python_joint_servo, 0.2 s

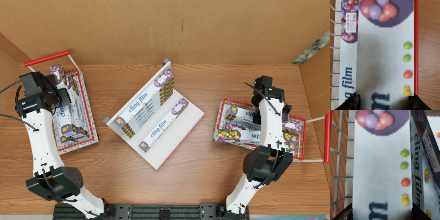R joints -15 128 116 -80 31 91, 387 -446 134, -16 -48 -86, -96 28 2, 36. L joints 23 118 118 -62 2 3, 466 434 219, 45 16 -88, 32 -95 0, 37. Camera 151 2 988, 32 0 -95, -1 -100 0
right.servo_j([-0.254, 2.238, 2.025, -1.403, 0.533, 1.589])
right.gripper.move(0.036)
left.servo_j([0.400, 2.052, 2.057, -1.082, 0.033, 0.050])
left.gripper.move(0.037)

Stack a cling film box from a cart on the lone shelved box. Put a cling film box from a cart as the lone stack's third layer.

right.servo_j([-0.234, 2.137, 2.029, -1.383, 0.529, 1.576])
right.gripper.move(0.000)
left.gripper.move(0.000)
